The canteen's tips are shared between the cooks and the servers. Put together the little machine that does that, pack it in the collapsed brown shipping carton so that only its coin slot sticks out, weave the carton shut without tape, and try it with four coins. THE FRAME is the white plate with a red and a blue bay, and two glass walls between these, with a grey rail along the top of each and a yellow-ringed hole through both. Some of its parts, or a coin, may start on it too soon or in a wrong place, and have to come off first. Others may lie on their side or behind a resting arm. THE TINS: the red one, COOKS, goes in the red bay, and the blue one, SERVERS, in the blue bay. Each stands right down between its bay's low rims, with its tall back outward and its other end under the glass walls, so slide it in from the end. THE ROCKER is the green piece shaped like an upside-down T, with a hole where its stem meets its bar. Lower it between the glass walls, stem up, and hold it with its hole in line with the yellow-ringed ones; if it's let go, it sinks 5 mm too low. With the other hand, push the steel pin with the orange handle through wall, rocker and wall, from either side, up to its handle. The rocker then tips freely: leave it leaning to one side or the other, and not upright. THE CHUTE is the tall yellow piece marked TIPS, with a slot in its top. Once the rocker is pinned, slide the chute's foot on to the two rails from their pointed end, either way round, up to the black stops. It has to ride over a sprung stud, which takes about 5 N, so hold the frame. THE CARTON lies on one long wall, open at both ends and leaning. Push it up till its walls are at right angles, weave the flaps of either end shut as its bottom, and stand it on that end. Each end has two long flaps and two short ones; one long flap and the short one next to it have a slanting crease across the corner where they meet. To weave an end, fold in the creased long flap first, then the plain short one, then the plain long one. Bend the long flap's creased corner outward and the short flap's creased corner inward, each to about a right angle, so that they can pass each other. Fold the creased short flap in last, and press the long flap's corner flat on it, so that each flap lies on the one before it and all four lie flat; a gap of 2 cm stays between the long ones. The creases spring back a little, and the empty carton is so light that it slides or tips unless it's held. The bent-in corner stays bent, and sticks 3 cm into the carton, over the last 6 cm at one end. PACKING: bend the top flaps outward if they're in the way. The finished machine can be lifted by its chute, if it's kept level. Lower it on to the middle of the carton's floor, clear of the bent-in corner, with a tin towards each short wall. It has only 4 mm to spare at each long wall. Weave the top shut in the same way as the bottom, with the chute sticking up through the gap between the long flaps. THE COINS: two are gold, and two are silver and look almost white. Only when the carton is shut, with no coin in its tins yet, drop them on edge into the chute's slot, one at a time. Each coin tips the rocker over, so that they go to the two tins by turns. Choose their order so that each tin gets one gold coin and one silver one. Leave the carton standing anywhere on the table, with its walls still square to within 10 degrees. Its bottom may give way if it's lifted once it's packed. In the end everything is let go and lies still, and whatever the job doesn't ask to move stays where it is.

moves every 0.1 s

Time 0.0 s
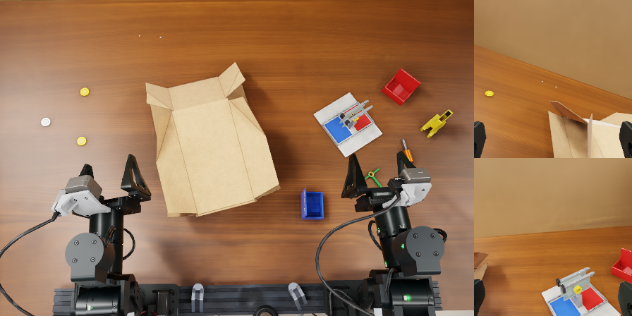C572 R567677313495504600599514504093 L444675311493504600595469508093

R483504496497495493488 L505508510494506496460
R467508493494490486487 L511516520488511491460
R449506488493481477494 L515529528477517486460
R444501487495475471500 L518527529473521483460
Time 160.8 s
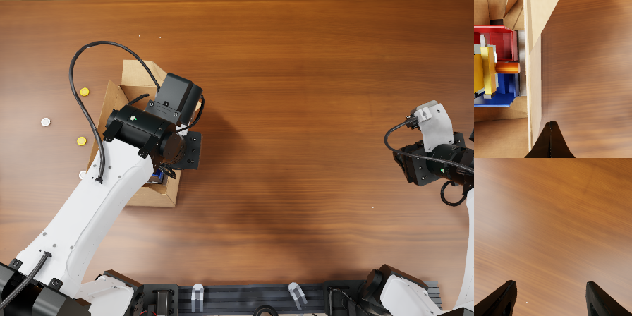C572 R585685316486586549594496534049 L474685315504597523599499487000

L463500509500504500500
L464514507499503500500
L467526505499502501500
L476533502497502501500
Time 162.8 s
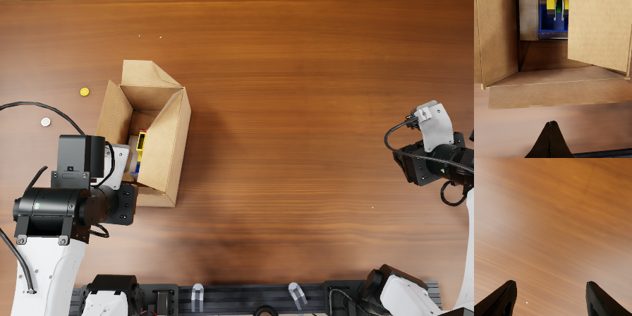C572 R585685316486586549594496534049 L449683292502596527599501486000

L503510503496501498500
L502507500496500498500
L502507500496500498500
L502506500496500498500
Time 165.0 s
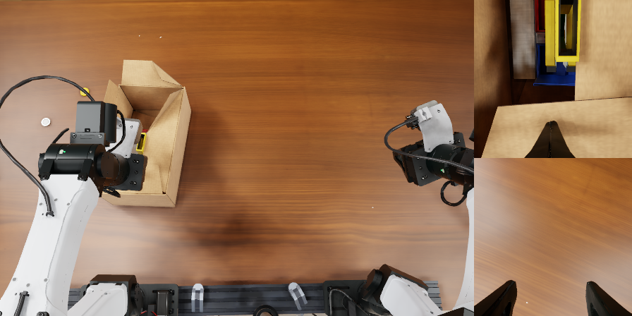C572 R585685316486586549594496534049 L450694307505597524599499486000

L492484502499501501500
L483465505499503500500
L475443513501503500500
L471429521505504500500
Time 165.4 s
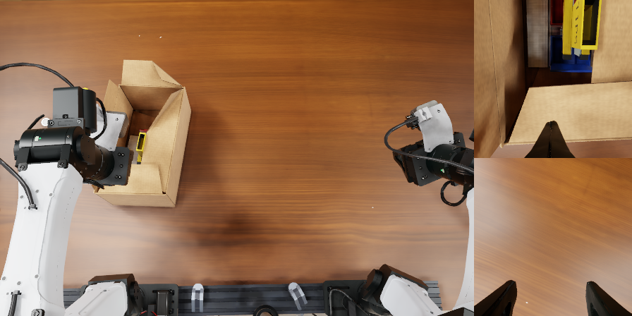C572 R585685316486586549594496534049 L446686307505598518599498487000

L466447525505504501500
L460468529505503501500
L466501524502503501500
L474521520501503500500
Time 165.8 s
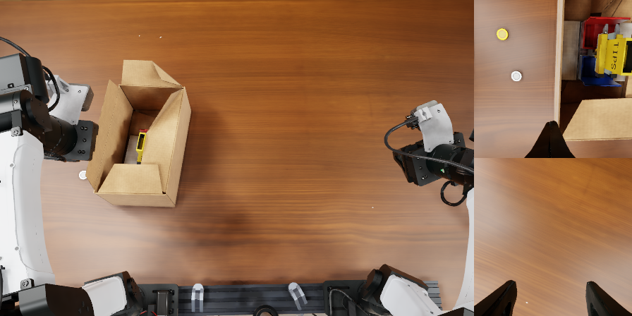C572 R585685316486586549594496534049 L432676316503597523599499488000

L489523513501504500500
L500523504498503499500
L503512501
L502505501
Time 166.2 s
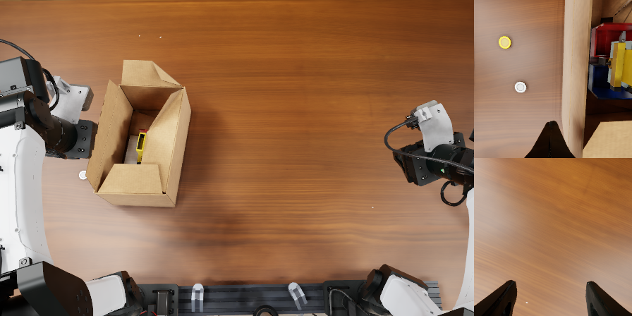C572 R585685316486586549594496534049 L430682318504597522599499487000

L502502500
L502501500
hold
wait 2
L513498498511500498500
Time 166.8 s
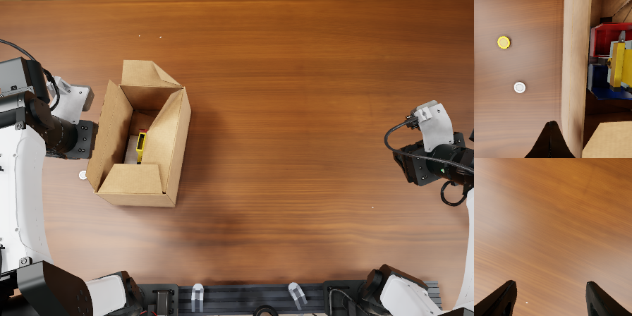C572 R585685316486586549594496534049 L430683319504597524599499486000

L525497496522499497500
L531497490518498498500
L530498489510496500500
L528512493502497499500
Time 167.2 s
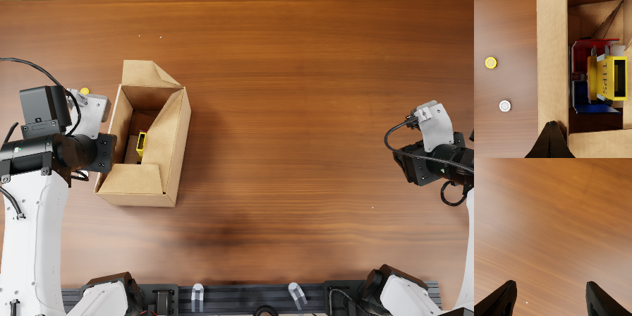C572 R585685316486586549594496534049 L440684317505591540599502484000

L524521494500497499500
L518525495499497498500
L514526495499497498500
L506515496500497499500
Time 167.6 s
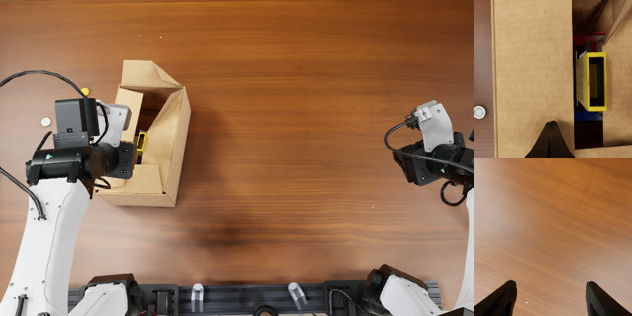C572 R585685316486586549594496534049 L446692317506591540599501483000

L501504496500496501500
L500486510499496501500
L500473524498497501500
L501466551500497501500
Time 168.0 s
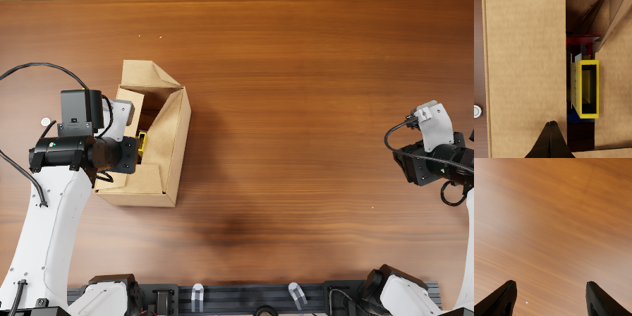C572 R585685316486586549594496534049 L447689321507593536599499484000

L502464571504497501500
L504471577503497501500
L503474576502496501500
L503476576503496501500
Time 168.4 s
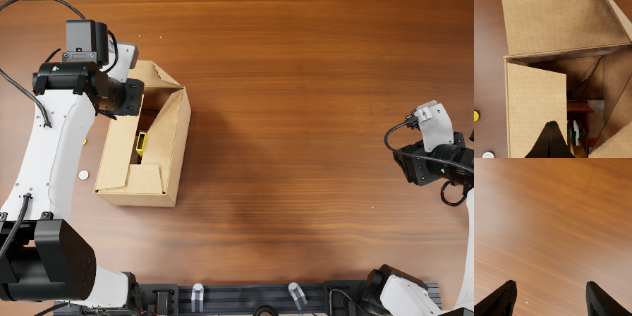C572 R585685316486586549594496534049 L450682346508593537599499483000

L503476577503497501500
L503481573503497502500
L504486571503497502500
L502499547504497502500
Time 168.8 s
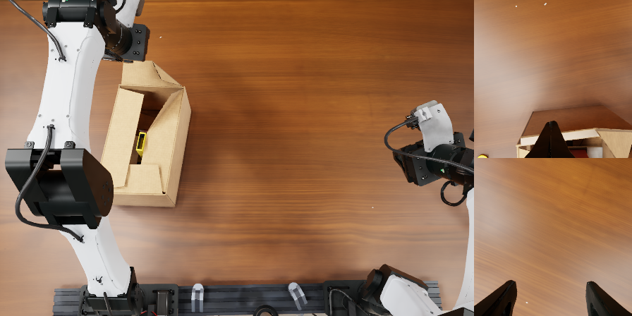C572 R585685316486586549594496534049 L452679370508593537599499483000

L500509527505497501500
L499516508502497501500
L500524499499498500500
L499517497
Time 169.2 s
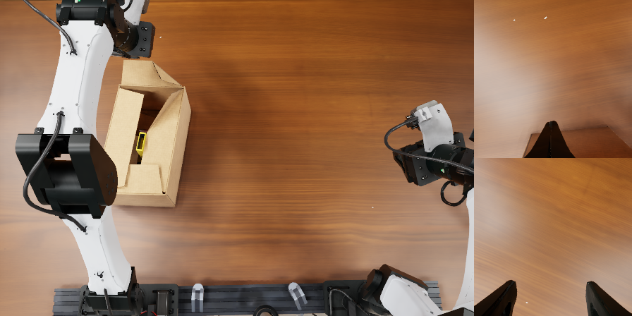C572 R585685316486586549594496534049 L452685375508591540599499483000

L499505497
L498495500
L498494500
L498494500
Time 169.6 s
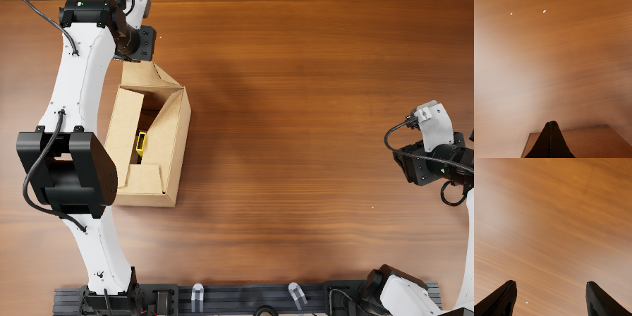C572 R585685316486586549594496534049 L452687374508592538599499484000

L498494500
L498494500
L499494500
L499494500
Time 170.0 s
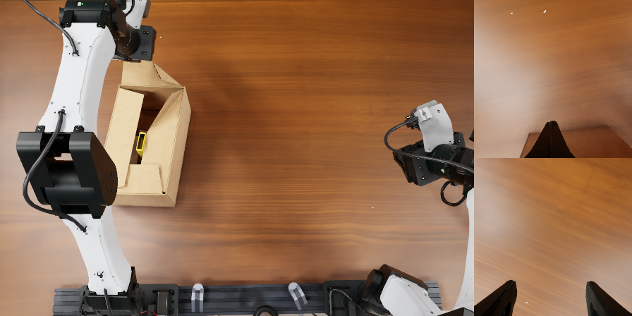C572 R585685316486586549594496534049 L452688374508592538599498485000

L499494500
L499494500
L500494500
L500496500
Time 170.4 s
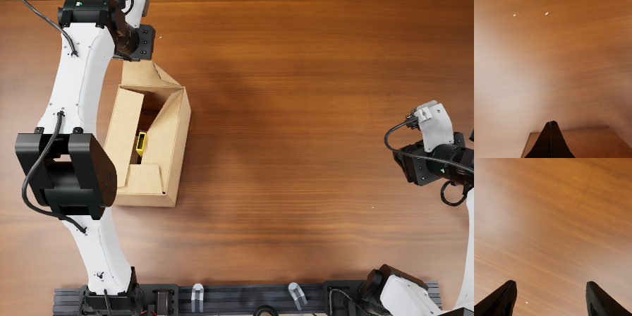C572 R585685316486586549594496534049 L452686374507592539599499485000

hold
hold
hold
L497498487
L494495475500499500500
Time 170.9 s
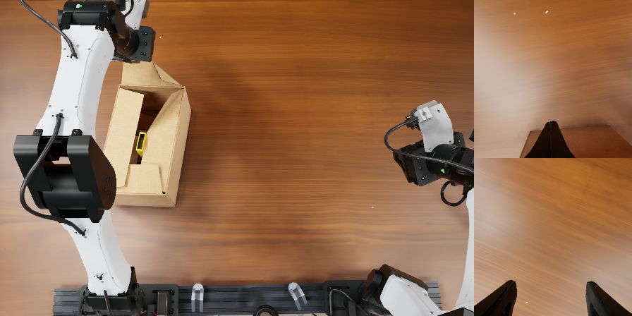C572 R585685316486586549594496534049 L452686372507592540599499485000

L493492464
L493493461
L493501461
L492508462
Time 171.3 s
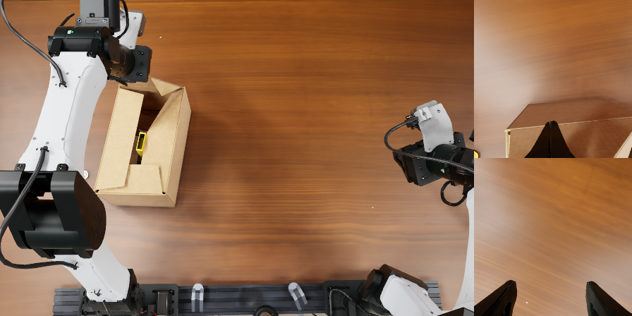C572 R585685316486586549594496534049 L452683359507591541599499485000

L492518464
L492525467498501500500
L496529474
L498531481496500500500
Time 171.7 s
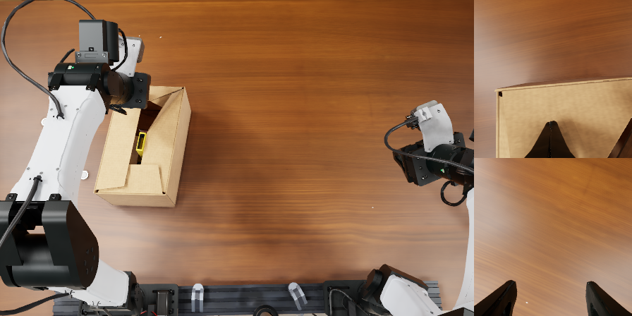C572 R585685316486586549594496534049 L451688349507590542599499485000

L497523489496500499500
L495516493497501499500
L507493492497500500500
L518476488497498500500
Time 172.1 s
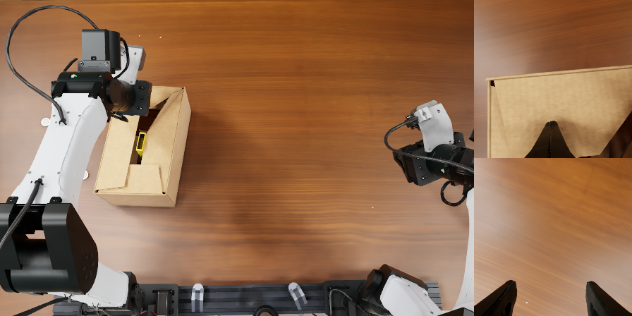C572 R585685316486586549594496534049 L452690346507592539599499485000

L530457486498497500500
L538441492503496499500
L546468498504497499500
L553502502502498500500
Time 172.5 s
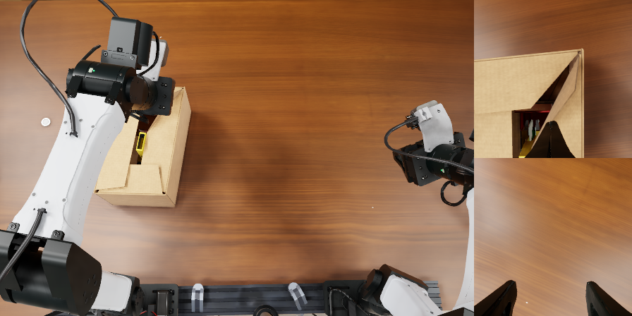C572 R585685316486586549594496534049 L467677341508591541599499483000

L539531504498498500500
L521545505495496501500
L496539510494497501500
L483525516495500500500
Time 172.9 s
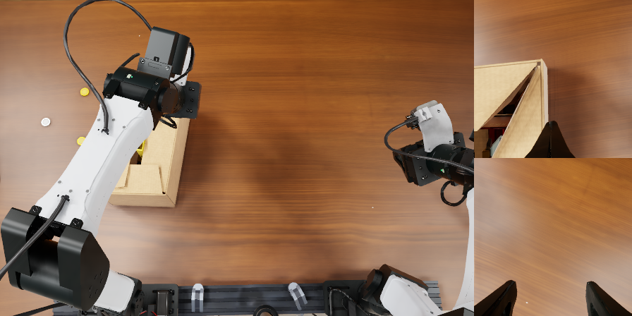C572 R585685316486586549594496534049 L475683343509591542599498484000

L477514518496501500500
L474512518495502500500
L477515519496503500500
L478521518497503500500
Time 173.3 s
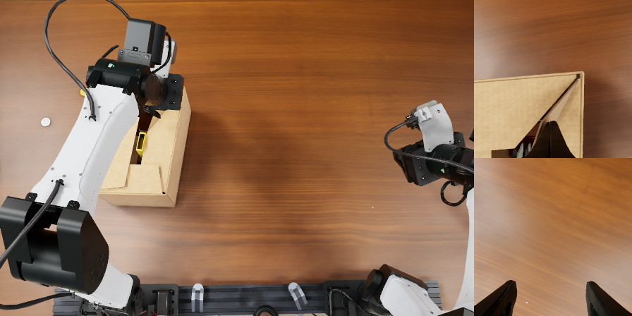C572 R585685316486586549594496534049 L466686348507591540599498486000

L484523515498501500500
L488524511499500501500
L494522504
L494522499495501501500
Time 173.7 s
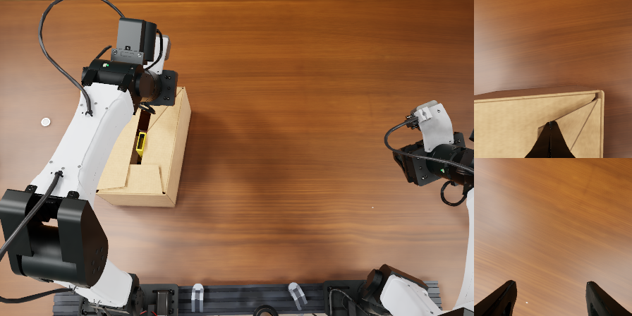C572 R585685316486586549594496534049 L464688352507590543599499486000

L495519499495501501500
L496517500495501500500
L496517500495501500500
L496517500495501500500
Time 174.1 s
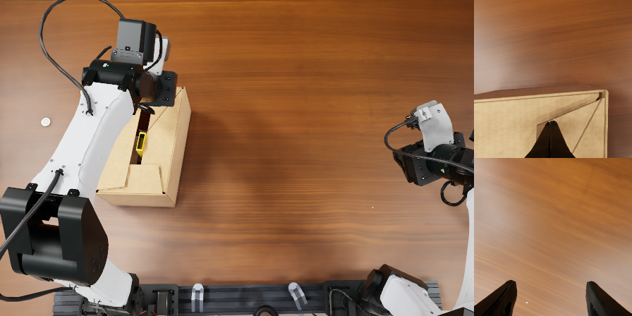C572 R585685316486586549594496534049 L463689352507590542599499486000

L497514500496501500500
L498510499497501500500
L499507499
L500504499
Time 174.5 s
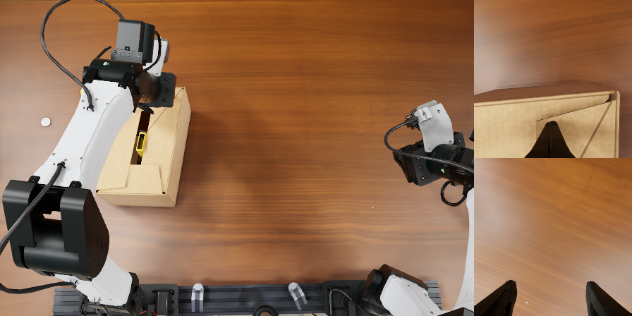C572 R585685316486586549594496534049 L462692352507591540599499486000

L500503499
hold
hold
hold
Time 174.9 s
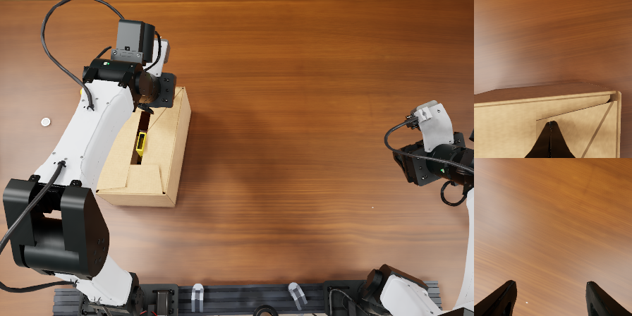C572 R585685316486586549594496534049 L462692352507591540599499485000

L499479495501499500540
L498457492502498500540
L481445487507497498534
L465434489515496497513
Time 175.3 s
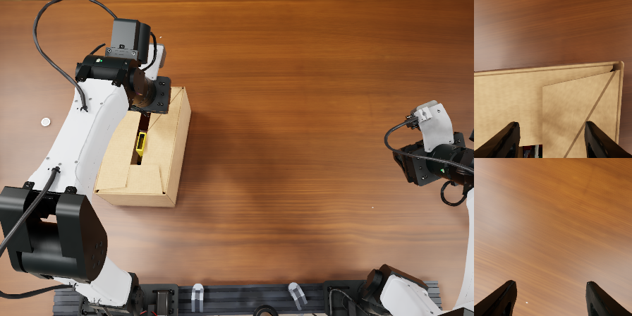C572 R585685316486586549594496534049 L459687346506593535599498488049

L447442483519494497506
L441459477519495497500
L439480473518494499500
L440490472518494500500
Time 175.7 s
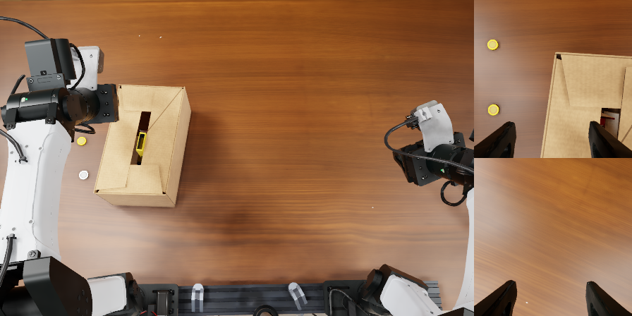C572 R585685316486586549594496534049 L436678339503585552600497500052

L445506473517493501500
L449519475517492503500
L464542480514492502500
L475557484512492501500
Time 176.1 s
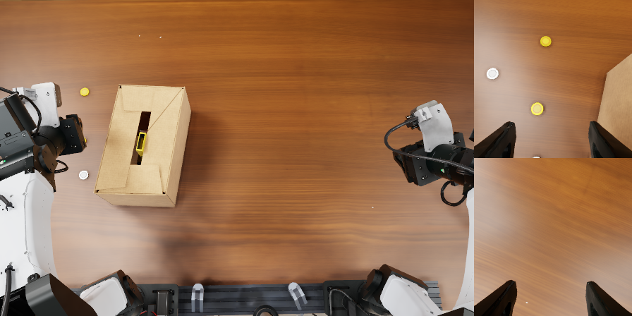C572 R585685316486586549594496534049 L417690333492574566599499514052

L485559488509493501500
L487557490507494502500
L492547496504497502500
L495538500502499501500
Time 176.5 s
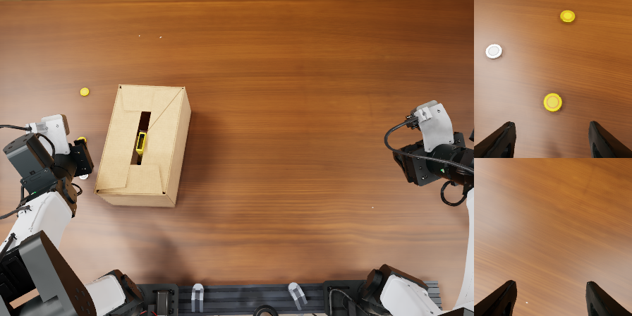C572 R585685316486586549594496534049 L412711330486569571598500520052

L497518503
L498504503
L499493504503501502500
L499491505503501502500
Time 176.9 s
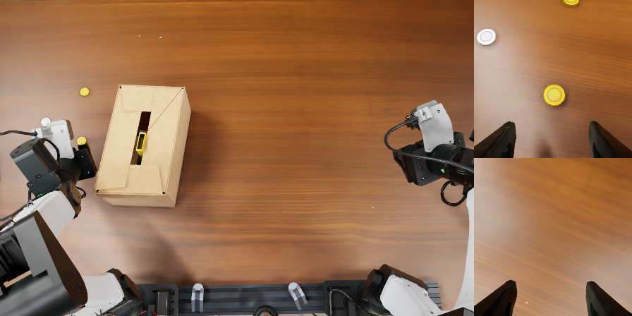C572 R585685316486586549594496534049 L412716330486570570598500520052

L499492505503501502500
L499491505503501502500
L499492505503501502500
L499493504
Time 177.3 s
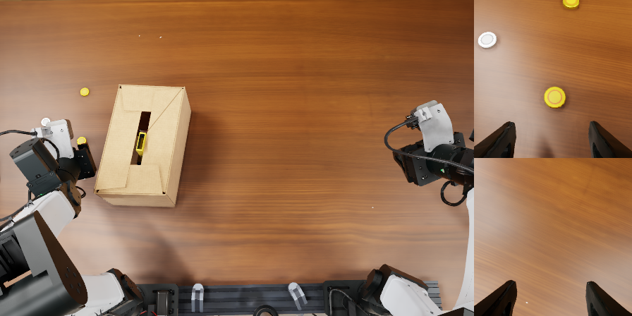C572 R585685316486586549594496534049 L411715330485569571598501519052

L499493503
L500494503
L499495502
L499496502
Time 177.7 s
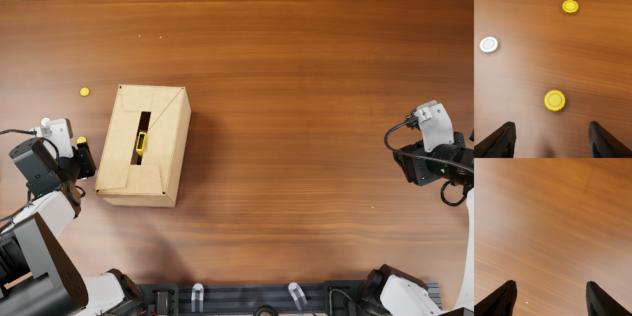C572 R585685316486586549594496534049 L411714331485568572598501519052

L500498502
L500498501
hold
hold
hold
